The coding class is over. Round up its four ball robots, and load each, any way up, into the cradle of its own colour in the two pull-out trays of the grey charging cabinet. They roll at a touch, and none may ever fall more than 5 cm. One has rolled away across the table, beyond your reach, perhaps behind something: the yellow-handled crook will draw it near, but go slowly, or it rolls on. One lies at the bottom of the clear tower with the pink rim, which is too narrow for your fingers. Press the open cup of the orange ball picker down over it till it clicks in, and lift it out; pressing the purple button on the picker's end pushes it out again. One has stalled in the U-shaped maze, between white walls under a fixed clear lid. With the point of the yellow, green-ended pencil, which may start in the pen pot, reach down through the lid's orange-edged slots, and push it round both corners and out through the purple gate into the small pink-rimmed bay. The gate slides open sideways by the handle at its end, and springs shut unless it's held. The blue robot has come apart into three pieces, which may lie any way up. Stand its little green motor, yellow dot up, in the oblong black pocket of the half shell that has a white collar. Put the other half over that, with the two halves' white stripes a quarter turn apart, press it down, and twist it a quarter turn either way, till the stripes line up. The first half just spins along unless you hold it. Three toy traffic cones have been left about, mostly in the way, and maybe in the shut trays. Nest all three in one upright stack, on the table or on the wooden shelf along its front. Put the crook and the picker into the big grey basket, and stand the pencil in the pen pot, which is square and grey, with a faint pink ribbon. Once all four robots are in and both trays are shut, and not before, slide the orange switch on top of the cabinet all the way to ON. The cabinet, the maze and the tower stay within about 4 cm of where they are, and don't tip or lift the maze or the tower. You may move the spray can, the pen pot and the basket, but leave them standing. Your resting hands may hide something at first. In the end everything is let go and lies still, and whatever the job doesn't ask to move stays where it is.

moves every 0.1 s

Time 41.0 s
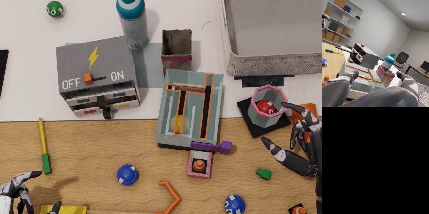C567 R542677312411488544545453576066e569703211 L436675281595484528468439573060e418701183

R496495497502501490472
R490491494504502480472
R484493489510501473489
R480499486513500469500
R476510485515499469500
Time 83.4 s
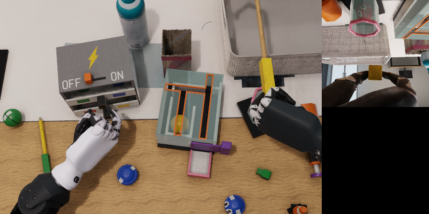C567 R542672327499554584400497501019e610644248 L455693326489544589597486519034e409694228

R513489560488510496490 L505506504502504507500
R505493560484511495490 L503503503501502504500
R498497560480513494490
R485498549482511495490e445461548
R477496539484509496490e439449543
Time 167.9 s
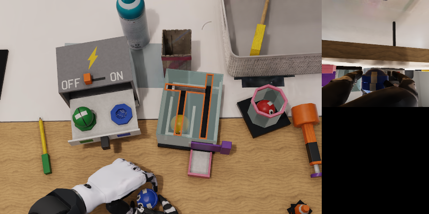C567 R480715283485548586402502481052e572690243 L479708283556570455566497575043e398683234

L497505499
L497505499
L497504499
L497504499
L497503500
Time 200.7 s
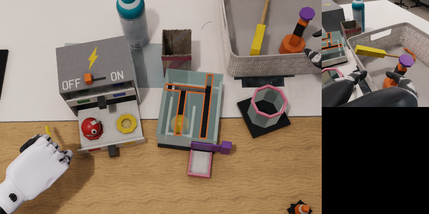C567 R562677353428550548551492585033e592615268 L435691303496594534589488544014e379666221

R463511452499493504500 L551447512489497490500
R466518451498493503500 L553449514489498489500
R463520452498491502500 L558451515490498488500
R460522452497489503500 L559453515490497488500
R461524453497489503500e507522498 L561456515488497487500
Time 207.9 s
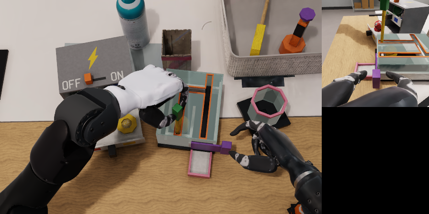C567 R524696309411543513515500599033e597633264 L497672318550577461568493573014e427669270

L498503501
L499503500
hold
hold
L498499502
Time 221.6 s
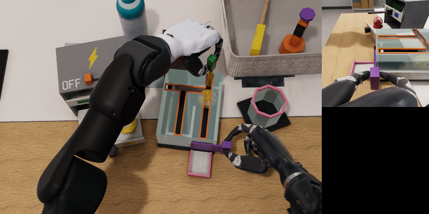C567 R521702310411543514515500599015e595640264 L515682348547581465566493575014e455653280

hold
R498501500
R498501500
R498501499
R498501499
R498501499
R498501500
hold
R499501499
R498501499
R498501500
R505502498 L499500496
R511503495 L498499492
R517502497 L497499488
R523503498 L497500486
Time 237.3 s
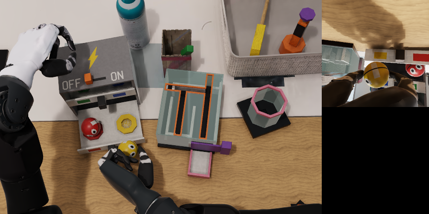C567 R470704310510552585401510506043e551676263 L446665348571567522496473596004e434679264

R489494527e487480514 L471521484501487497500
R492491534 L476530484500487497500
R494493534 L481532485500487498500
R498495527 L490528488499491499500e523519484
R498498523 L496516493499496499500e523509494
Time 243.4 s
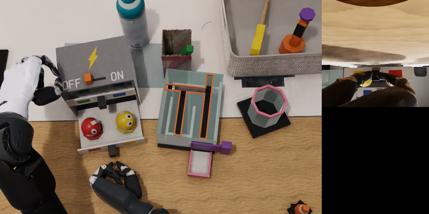C567 R460714305494547588400497494006e546684256 L437677342567565536477473593004e446689256

R497497515
R497497521
R496497522
R495496525
R495496527e487496502
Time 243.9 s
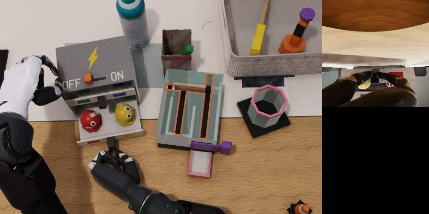C567 R459714314493547588400496494006e543682257 L437677342567565536477473593004e446689256

R495496527e486496502
R495497526
R495498526
R495497527
R496496522
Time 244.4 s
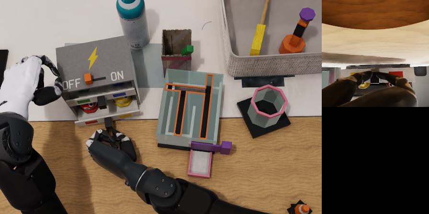C567 R457714325493546588400497494006e536679259 L437677342567565536477473593004e446689256

R497496518
R497496515
R497496515
R498496510
R499496505
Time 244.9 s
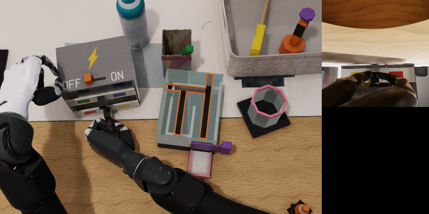C567 R456714330494546588400497494006e531677260 L437677342567565536477473593004e446689256

R501497496
R503498491
R504500489500500499500e514510495
R507503493e511509495
R507504495
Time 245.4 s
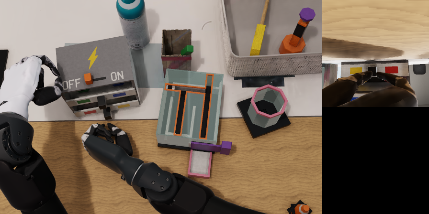C567 R455712327492545589400496493006e534679259 L437677342567565536477473593004e446689256

R506502495
R505501494
R505501494
R505501493
R504502495
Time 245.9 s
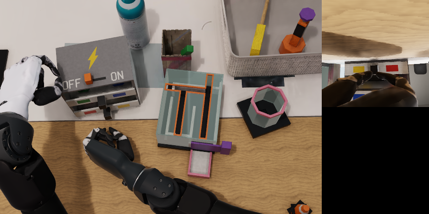C567 R456711324492545589400495494006e536680258 L437677342567565536477473593004e446689256

R503502498
R503503501
R503502501
R503502501
R502502501
R502501500
hold
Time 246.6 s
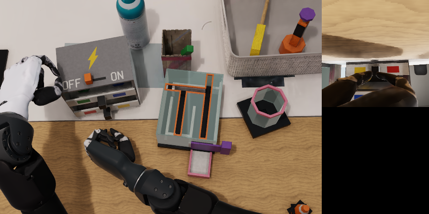C567 R456712323493546589400496494006e537681258 L437677342567565536477473593004e446689256

hold
hold
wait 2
L510504502500497500500
L520508504500494500500
L529509505500496499500
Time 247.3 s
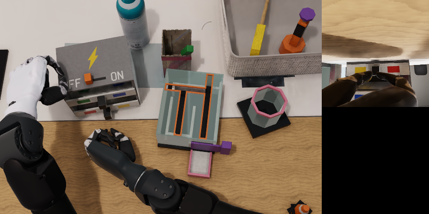C567 R457712324493546589400497494006e537681258 L440679343565565539472473592004e450689255

L529507505500498499500
L521504504
L517501503e520497501
L514500503e518496501
L515499503
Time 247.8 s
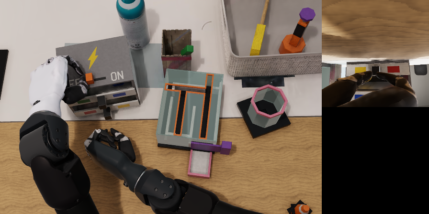C567 R457712324493546589400497494006e537681258 L449681343564565540470474592004e460689255

L510498503
L509498502
L509498502
L511498503
L511499503
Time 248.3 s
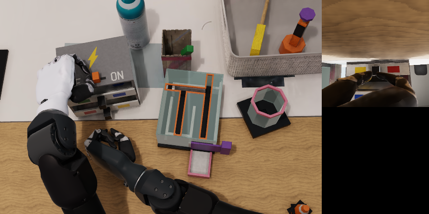C567 R457712323493546589400497494006e537681258 L452681344564565540470473592004e462689255

L511499503
L511499503
L508499502
L505499501
L504499501
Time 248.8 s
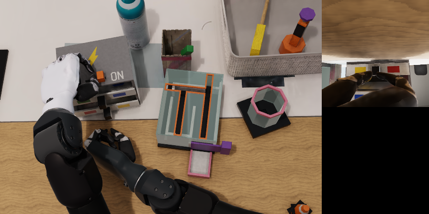C567 R457712323493546589400497494006e537681258 L454681344564566540470473592004e464688255

L504499501
L504499501
L504499501
L504499501
L504499501
L503499501
L502499500
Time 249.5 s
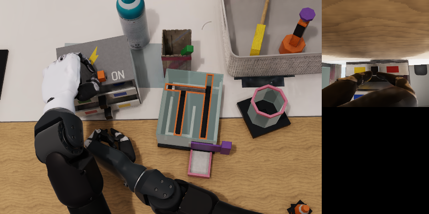C567 R457712323493546589400497494006e538680258 L454680345564566540470473592004e464688255

hold
hold
R514480500498504499540 L490491498
R528459500497509498540 L478482495501501500500
R538447501497510500538 L463476486506500505500
R543446503497510501522 L452476478510499511500
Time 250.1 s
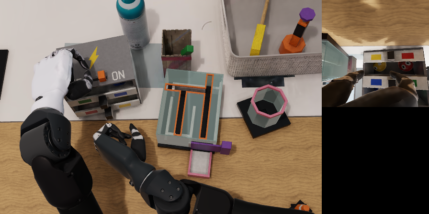C567 R467700322505552585400499507049e548678261 L451672342565564541475467591004e460689255

R547452503496511501512 L450485466511497512540
R550456503495511502500e537473517 L452495458511495512540
R553462503494512503500e539470517 L458501453512494512539
R557463506494512503500 L461505451513493511522
R558467504492512505500 L467507458510493509512
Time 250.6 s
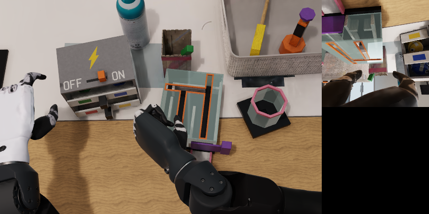C567 R492684321519565573404498527054e566668266 L435668324553562558479443579053e451699242

R560470504492513506500 L472508465506493507500
R561476503491514507500e545473500 L479506476503495505500
R563480502490514509500e548470497 L484503483503496504500
R566480502490514509500 L487502490501497503500
R567482501489515509500 L490502494500497502500
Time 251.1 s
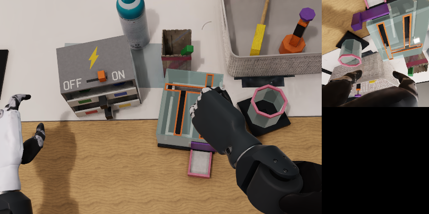C567 R520675319522581554412493547054e586659263 L430669317547560564478437575053e449703232

R567486499489515511500 L491501496
R567490497488515512500 L492501497
R569495494487516512500 L492501497
R570496494486516512500 L492501497
R568497492486516513500e543479463 L494501498
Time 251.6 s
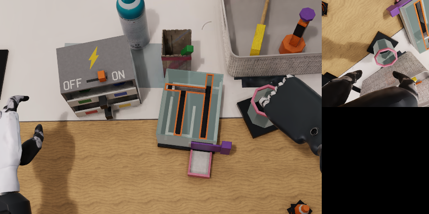C567 R548672314512595527426490567054e606651251 L429669316547560565478437574053e449703232

R568497492488516513500 L495500499
R555498493491513509500 L497500499
R544500494493511506500
R527500496495507505500
R519500497496504504500
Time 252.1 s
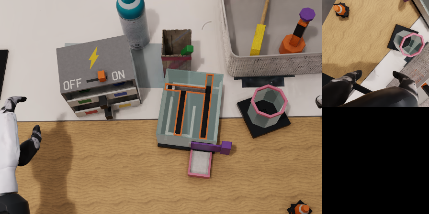C567 R568671310501599512440491579054e617645238 L428669316546561565478437574053e449703232

R510499499498502502500
R505499501
hold
hold
hold
